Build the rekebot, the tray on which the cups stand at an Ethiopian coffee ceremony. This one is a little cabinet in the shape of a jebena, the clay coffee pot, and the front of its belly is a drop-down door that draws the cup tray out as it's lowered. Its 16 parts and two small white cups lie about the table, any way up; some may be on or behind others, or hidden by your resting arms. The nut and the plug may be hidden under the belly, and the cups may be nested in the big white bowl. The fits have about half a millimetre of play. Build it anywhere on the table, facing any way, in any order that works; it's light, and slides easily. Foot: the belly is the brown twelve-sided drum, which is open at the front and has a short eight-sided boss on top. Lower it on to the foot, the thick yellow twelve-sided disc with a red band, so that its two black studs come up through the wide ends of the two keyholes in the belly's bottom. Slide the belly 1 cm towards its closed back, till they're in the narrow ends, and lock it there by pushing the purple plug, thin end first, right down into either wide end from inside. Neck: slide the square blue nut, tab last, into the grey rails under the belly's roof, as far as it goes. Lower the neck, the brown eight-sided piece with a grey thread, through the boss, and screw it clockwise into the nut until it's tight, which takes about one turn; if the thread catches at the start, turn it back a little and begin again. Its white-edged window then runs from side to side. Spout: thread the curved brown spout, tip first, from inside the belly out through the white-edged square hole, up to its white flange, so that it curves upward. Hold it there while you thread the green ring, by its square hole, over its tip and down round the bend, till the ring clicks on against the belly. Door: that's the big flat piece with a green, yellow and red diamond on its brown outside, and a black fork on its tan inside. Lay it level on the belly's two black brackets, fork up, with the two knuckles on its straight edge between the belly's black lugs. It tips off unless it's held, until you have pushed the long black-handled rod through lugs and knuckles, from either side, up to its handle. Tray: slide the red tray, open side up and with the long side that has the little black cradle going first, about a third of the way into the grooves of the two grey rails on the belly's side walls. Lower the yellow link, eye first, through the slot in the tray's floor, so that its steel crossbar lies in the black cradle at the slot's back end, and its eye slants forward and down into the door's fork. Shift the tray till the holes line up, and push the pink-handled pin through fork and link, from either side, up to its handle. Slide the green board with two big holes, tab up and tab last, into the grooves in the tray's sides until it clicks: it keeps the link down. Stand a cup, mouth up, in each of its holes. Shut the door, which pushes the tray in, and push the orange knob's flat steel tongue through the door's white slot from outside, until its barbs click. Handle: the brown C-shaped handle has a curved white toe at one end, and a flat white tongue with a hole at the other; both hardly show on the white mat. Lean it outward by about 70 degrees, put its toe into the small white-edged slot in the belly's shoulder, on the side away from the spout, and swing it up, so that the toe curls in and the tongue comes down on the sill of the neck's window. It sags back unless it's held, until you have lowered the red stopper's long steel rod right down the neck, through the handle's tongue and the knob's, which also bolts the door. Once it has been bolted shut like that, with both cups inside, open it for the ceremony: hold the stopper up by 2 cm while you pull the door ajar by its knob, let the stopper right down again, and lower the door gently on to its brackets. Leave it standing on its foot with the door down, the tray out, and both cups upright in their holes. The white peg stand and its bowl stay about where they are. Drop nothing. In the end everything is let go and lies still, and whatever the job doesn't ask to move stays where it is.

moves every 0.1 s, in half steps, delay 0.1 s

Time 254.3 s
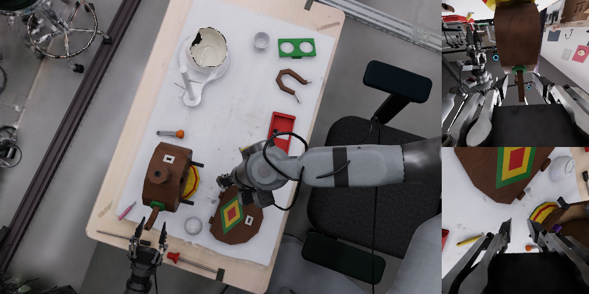C582 R501747259467594498415469458035e608639264 L457721232525472593403499526052e477722082

R499512452528432488500e437470520
R504508460525440487500e441472515
R505506474522448489500e450474510
R506504480520456490500e458476507
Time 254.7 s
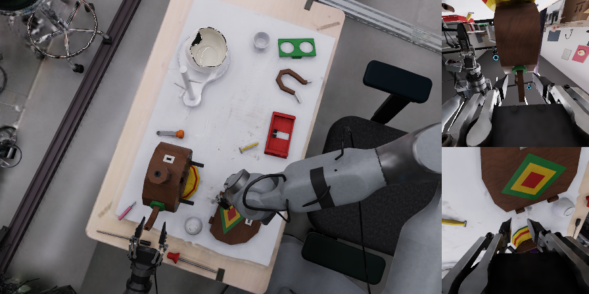C582 R500749250475597504443488419035e595633268 L457721232525472593403499526052e477722082

R506502487516466492500e465480505
R505502490510474494500e473484502
R504502495505486497500e485490502
R502500499503494498500e494496501
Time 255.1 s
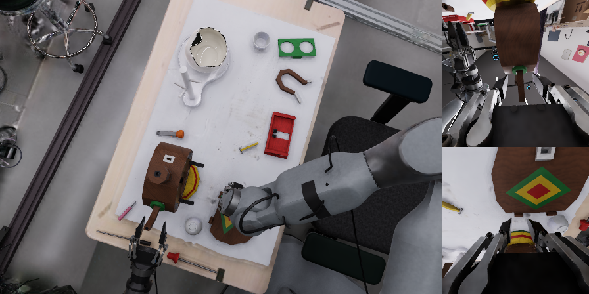C582 R501749248478597509462499407035e589629269 L457721232525472593403499526052e477722082

hold
hold
hold
hold
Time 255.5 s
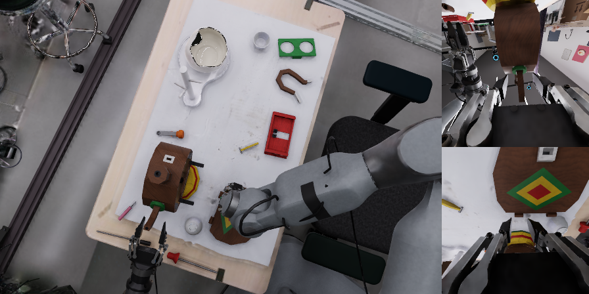C582 R501749248478597509464501407035e588629269 L457721232525472593403499526052e477722082

R497506499
R497512499
R496516505
R496514505
R498510504e484488500
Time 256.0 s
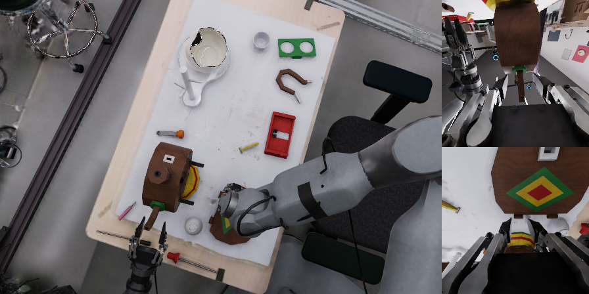C582 R501751248479597509464501407035e586629269 L457721232525472593403499526052e477722082

R497510502e481486500
R499510505
R499510505
R498510504
